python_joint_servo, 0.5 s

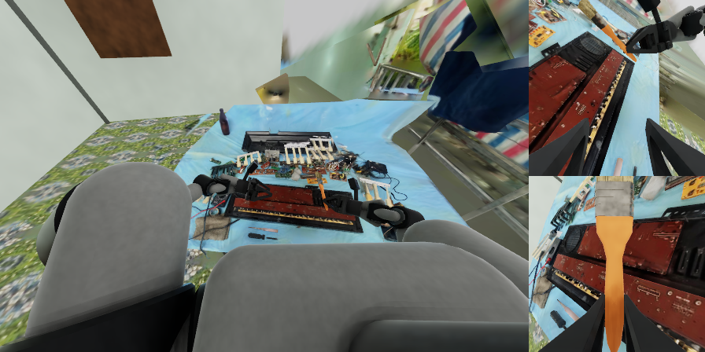R joints 34 27 31 -137 50 65 -29, 417 -211 131, 61 62 -50, 23 -74 -63, 16. L joints -16 52 -37 -106 46 18 -56, 438 38 172, -4 -95 -30, -87 -12 49, 51. Torso joints 600. Base. Camera 62 59 662, 69 -1 -72, -1 -100 0
right.servo_j([0.597, 0.463, 0.536, -2.396, 0.878, 1.140, -0.510])
right.gripper.move(0.016)
left.servo_j([-0.279, 0.915, -0.642, -1.845, 0.800, 0.319, -0.985])
left.gripper.move(0.051)
torso.move(0.600)
base.move(0.000, 0.000, 0.000)

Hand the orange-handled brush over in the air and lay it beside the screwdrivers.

right.servo_j([0.597, 0.455, 0.396, -2.355, 0.938, 1.002, -0.606])
right.gripper.move(0.000)
left.servo_j([-0.238, 0.882, -0.569, -1.788, 0.996, 0.317, -1.021])
left.gripper.move(0.052)
